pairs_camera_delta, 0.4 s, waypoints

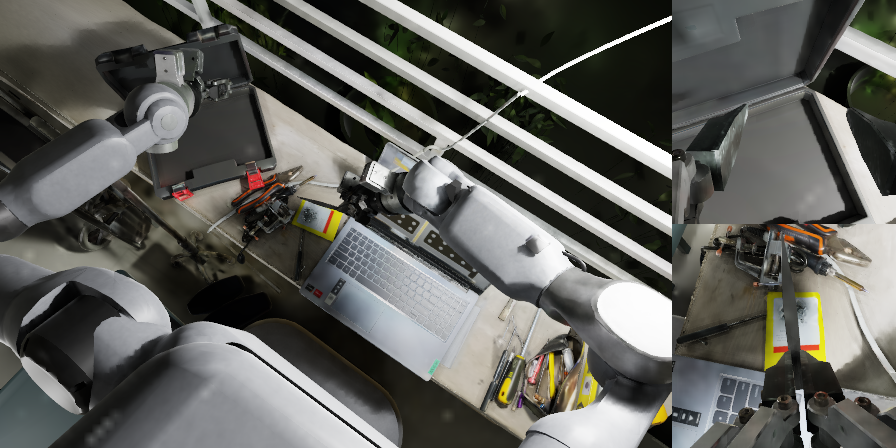R 10 -34 1020, -50 9 86, 29 -92 27, 8. L -269 -313 1005, 6 -47 88, 100 8 -3, 66. Camera 1122, 0 -27 -96

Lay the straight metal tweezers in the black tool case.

R: position x=-4 y=-2 z=-3 rotation rx=+0.4 ry=-0.3 rz=-0.7 grip=-8 | L: position x=+73 y=+62 z=+30 rotation rx=-1.6 ry=+5.2 rz=+23.9 grip=-35
